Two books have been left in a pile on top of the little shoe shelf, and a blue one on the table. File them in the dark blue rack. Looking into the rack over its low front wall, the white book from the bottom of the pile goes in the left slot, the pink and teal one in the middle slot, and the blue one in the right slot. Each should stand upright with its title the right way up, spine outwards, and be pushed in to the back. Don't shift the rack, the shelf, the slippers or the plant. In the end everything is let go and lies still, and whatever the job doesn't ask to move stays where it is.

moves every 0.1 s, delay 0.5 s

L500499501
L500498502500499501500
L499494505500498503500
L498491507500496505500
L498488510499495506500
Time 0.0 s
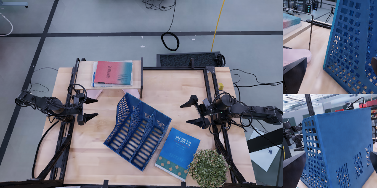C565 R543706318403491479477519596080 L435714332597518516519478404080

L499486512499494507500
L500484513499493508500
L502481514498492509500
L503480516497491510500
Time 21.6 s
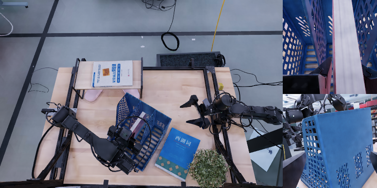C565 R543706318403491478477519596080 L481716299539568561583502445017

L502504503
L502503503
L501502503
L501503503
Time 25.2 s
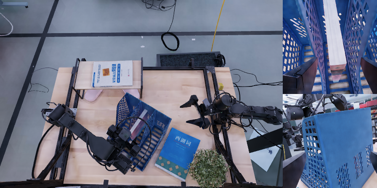C565 R543706318403491478477519596080 L480712296546569556576502435060

L492467530492495496500
L492467530492495496500
L492467531493495497500
L495480518495497498500
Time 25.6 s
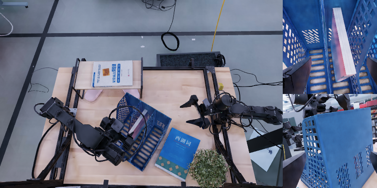C565 R543706318403491478477519596080 L476698302549571551576494436069

L498493505
hold
hold
hold
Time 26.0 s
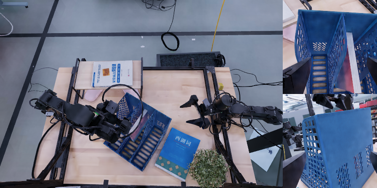C565 R543706318403491478477519596080 L473683316549574546581482444069

hold
L501502503500499501500
L503505513500498502500
L505509526500496505500
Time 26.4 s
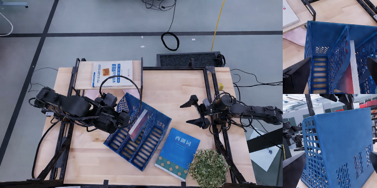C565 R543706318403491478477519596080 L473681317549574545581480444069

L507514538499493507500
L507518550498491509500
L504522560497490510500
L499524569495489511500
L493526575493488511500
L486527579492487510500
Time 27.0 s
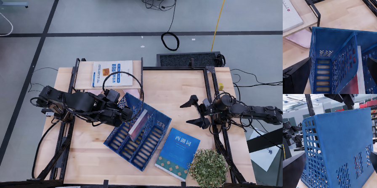C565 R543706318403491478477519596080 L474684325544577547584484448069

L479527580491487509500
L471527579490487508500
L464526576489488506500
L460525570489488504500
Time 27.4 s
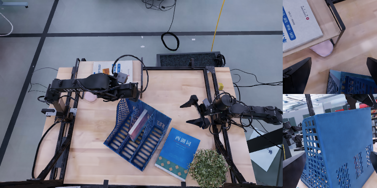C565 R543705318403491478477519596080 L475692350525584548592494462069

L457523563490489502500
L457521554491490501500
L459518544492491500500
L464515534493493500500
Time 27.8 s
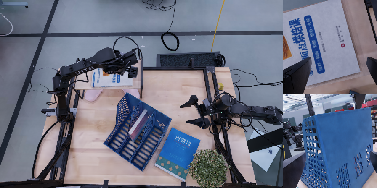C565 R543705318403491478477519596080 L466703382506592539598502480069

L473510524495495499500
L484506514497497499500
L494502505
hold
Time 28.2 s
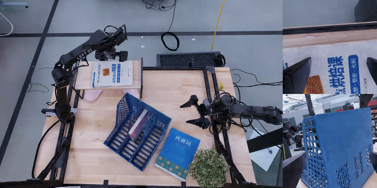C565 R543705318403491478477519596080 L449712407498597526600503496069

hold
hold
hold
L499506500
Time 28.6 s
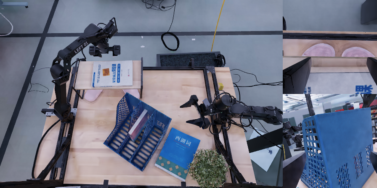C565 R543705318403491478477519596080 L440716415498598519600502502069

L499512500
L500515499
L500514499
L500514498
L499509493501498500500
L499503488501497500500
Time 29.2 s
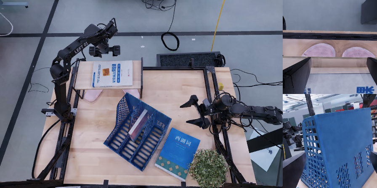C565 R543705318403491478477519596080 L440718415497598519600502502069

L499500486500496500500
L498499485500496500500
L497500484500496500500
L498501484499496501500
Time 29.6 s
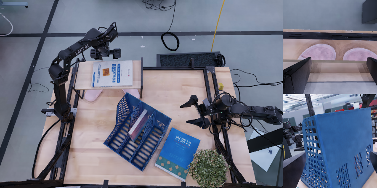C565 R543705318403491478477519596080 L439723414497598519600502502069

L498501487499497500500
L499501486500497500500
L498501485500495500500
L498501483499495501500
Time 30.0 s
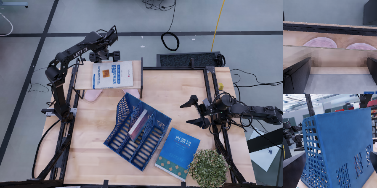C565 R543705318403491478477519596080 L438723408496598521600502508069

L499501483499495500500
L498502484499495500500
L499502484499495500500
L499502484499495501500
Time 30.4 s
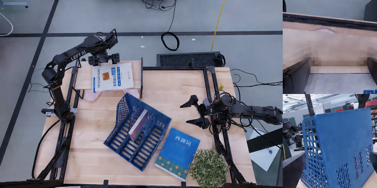C565 R543705318403491478477519596080 L438723404495598521599502512069

L500502484499495501500
L500501485500495500500
L499501486500496500500
L499501490
